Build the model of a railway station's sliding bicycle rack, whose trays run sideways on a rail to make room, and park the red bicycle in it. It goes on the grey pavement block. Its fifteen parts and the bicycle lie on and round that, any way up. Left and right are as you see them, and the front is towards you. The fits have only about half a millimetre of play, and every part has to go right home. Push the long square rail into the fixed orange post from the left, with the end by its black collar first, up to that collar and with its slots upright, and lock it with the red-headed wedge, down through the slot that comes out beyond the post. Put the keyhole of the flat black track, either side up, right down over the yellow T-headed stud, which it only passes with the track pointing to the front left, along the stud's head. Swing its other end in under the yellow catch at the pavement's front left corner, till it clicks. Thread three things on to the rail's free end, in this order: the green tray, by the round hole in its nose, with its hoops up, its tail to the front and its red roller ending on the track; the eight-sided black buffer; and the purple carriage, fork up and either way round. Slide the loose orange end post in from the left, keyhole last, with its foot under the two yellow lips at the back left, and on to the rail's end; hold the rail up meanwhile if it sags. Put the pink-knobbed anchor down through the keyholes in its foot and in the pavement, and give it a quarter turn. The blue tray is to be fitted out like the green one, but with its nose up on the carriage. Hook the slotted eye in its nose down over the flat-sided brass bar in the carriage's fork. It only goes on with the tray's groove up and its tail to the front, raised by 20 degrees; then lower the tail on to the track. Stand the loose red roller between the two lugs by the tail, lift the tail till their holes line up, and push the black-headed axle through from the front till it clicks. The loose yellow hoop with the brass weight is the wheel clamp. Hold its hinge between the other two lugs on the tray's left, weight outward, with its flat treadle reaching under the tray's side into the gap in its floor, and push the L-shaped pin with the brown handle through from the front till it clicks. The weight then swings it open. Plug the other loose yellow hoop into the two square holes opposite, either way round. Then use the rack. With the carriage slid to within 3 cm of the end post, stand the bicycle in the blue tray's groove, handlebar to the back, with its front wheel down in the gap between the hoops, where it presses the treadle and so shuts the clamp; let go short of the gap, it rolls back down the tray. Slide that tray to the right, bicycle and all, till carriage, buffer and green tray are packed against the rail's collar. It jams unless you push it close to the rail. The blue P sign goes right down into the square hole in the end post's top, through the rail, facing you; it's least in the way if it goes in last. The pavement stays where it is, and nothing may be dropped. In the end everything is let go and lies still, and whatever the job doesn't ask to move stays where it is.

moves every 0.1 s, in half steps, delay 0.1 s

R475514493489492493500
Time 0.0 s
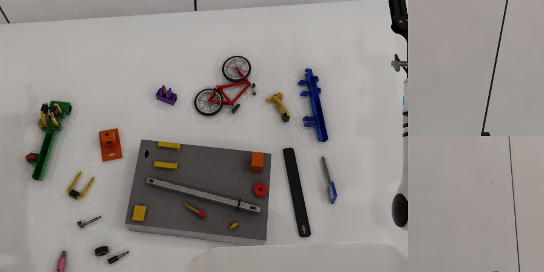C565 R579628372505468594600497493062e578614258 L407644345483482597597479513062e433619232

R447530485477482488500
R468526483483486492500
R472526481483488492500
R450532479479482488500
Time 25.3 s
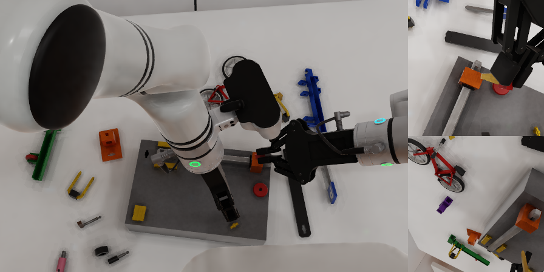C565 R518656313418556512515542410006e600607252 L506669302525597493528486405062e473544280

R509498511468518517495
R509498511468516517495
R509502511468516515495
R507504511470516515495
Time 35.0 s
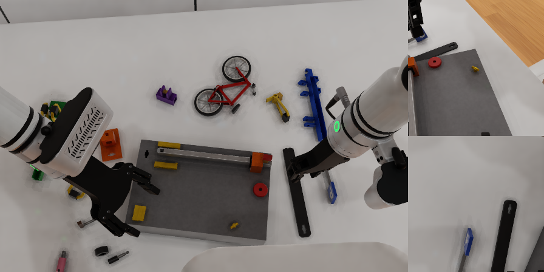C565 R537672311483599502406485471028e591596277 L475667295559577476462501408062e430561283

R504504496495526475500
R505506494496526476500
R502504496497512486500e474492517
Re495490510
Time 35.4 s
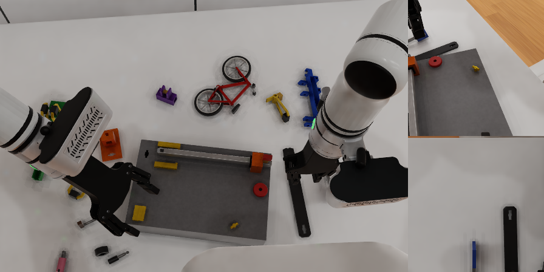C565 R537673310500600499401500489028e582595282 L475667295559577476462501407062e430561283

R504498504
R504498504
R504500502
R504500502
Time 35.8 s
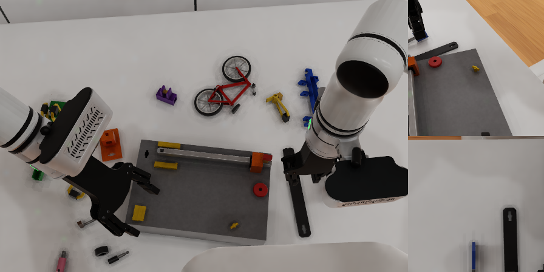C565 R537673310500600499401500489028e581594283 L475667295559577476462501408062e430561283

hold
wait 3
R501528490
R502552484
R502550480
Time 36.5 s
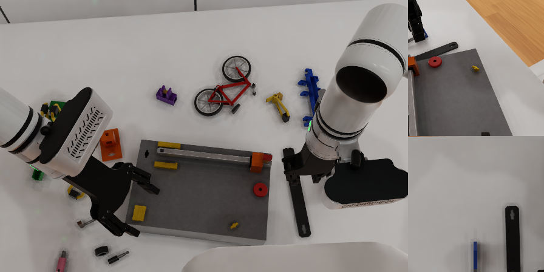C565 R538678309501600500401501489028e582596282 L475667295559577476462501408062e430561283

R499540486
R499536490
R499532490
R499522492
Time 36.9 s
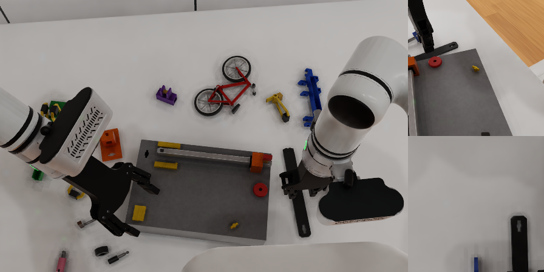C565 R538685308501600500401501489028e581599279 L475667295559577476462501408062e430561283

R499520494
R498518496
R498516496
R498516496
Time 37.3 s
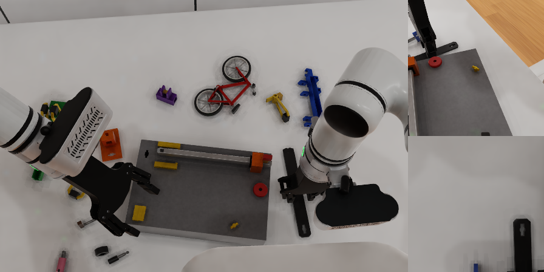C565 R538688308501600500401501489028e581600278 L475667295559577476462501408062e430561283

R500516496
R500514496500500502496
R498512498
R500506496498500500473
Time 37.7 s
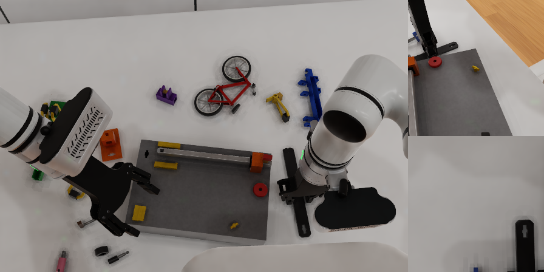C565 R538690307500600500401500489027e581601277 L475667295559577476462501408062e430561283

R498502496498500500475
R498500498500500500482
R498502498500500500482
R498502496500500500482
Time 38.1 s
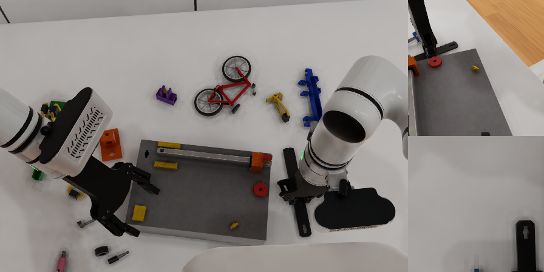C565 R538691307500600500401500490019e581601277 L475667295559577476462501408062e430561283

hold
hold
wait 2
R507468491498496500490
R514438481498492500490
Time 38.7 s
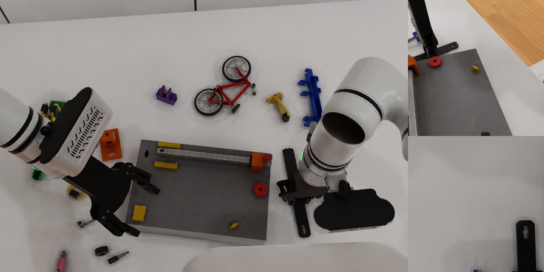C565 R538689305500600498401500488019e583601277 L475667295559577476462501408062e430561283

R530426467502480500490
R542430448502470500490
R534444447500464500490
R518454458502462500490
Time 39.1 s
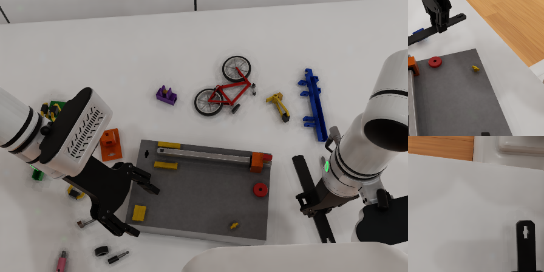C565 R544675296500600499405499469019e591597276 L475667295559577476462501408062e430561283

R505462466502462500490
R501468472500462500490
R490474479502462500490
R486478482502462500490
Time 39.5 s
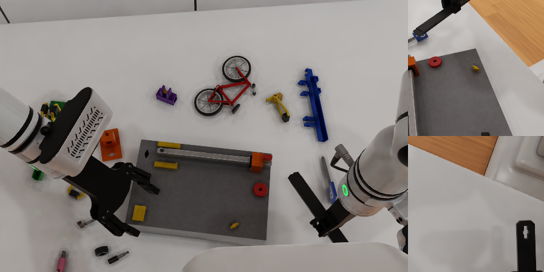C565 R544669289500600499417499444019e594594277 L475667295559577476462501408062e430561283

R482480482502462500490
R481482486502462500490
R477484488502460500490
R473486487502462500490
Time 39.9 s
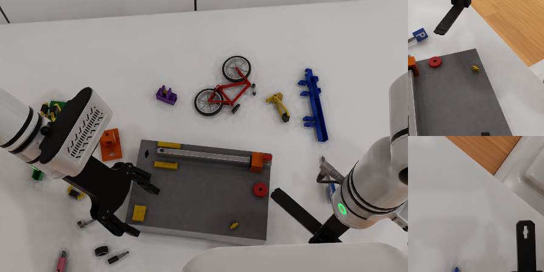C565 R540666285500600499436499423019e591592281 L475667295559577476462501408062e430561283

R471486487500462500490
R471488489500460500490
R471488489502462500490
R469488487502462502490
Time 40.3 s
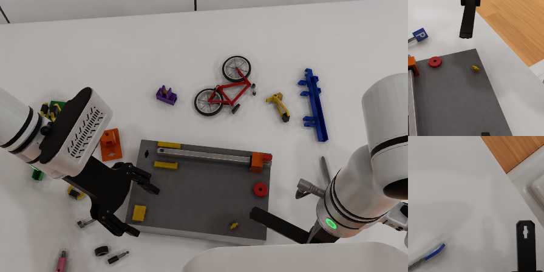C565 R535663282500600499459500409019e586590285 L475667295559577476462501408062e430561283

R469488487500460502490
R469488489500462500490
R467490491502462500490
R467492493502460502490
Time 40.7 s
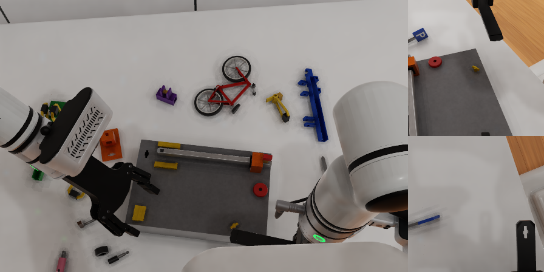C565 R530662280500600499483499401020e580589287 L475667295559577476462501408062e430561283

R465494492500462502490
R462496494500464500490
R456500497502462500490
R452502501502460502490
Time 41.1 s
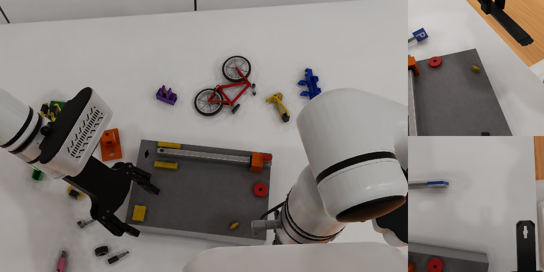C565 R522661278501600499515499401020e572587290 L475667295559577476462501408062e430561283

R445508504500462502490
R443512508500464502490
R438520514502468502490
R440526520502474500490
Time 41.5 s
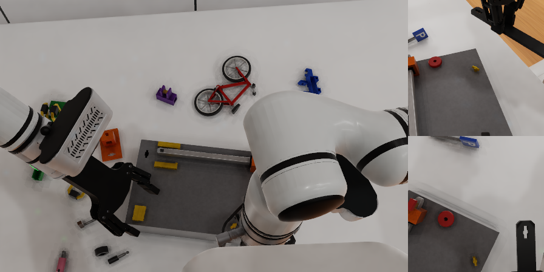C565 R512664279500600499538499408020e564585291 L475667295559577476462501408062e430561283

R444524520500478500490
R467512513500488500490
R477514510502494502490
R477518512502492502490
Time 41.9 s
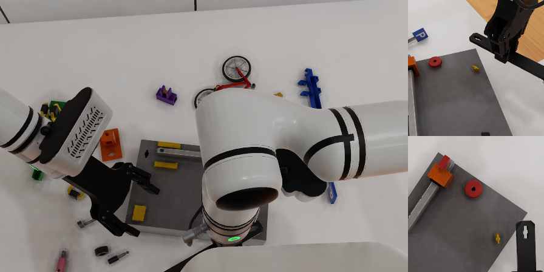C565 R504668282500600499550499413020e555585291 L475667295559577476462501408062e430561283

R474518513500492500490
R477514512
R481512508500496500490
R483508506
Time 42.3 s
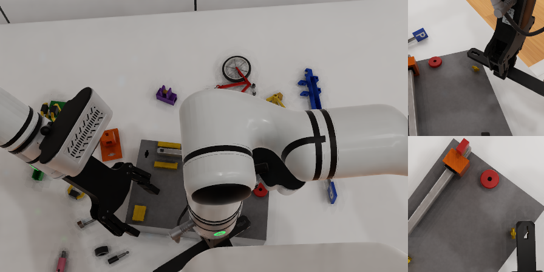C565 R500672284500600499553499415020e552585290 L475667295559577476462501408062e430561283

R489504505e491484505
R494506503e497484508
R497510506
R497512506
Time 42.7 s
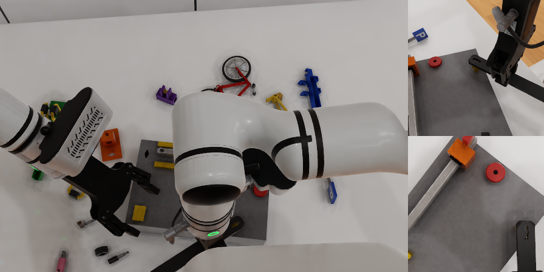C565 R499674285500600499554499416020e550584290 L475667295559577476462501408062e430561283

R496508502
R498504502
hold
hold
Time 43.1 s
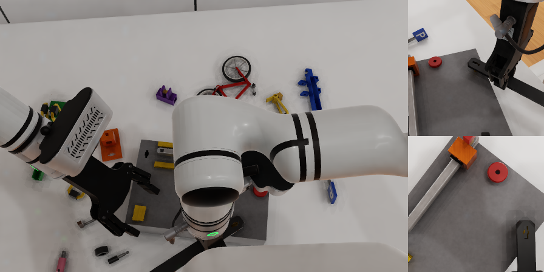C565 R498675285500600499554499416020e550585290 L475667295559577476462501408062e430561283

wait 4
R498502500
hold
R500502498
R500504498
hold
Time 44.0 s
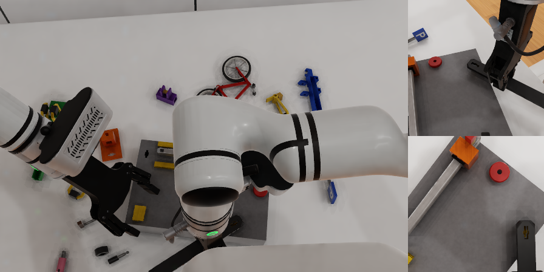C565 R498676285500600500554500416020e550584290 L475667295559577476462501408062e430561283

R500504498e497488506
Re497486506
hold
R500502502
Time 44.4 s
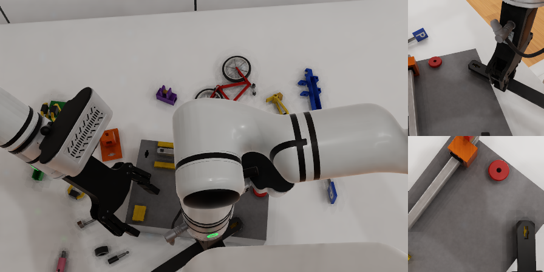C565 R498676285500600499555499416020e550584290 L475667295559577476462501408062e430561283

hold
R500504500
R500504500
Re498490504
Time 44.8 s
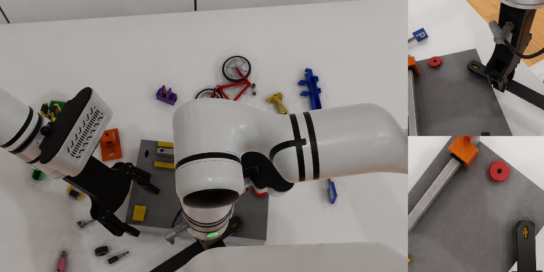C565 R498677285500600499554500416020e550583290 L475667295559577476462501408062e430561283

Re498490504
hold
hold
hold
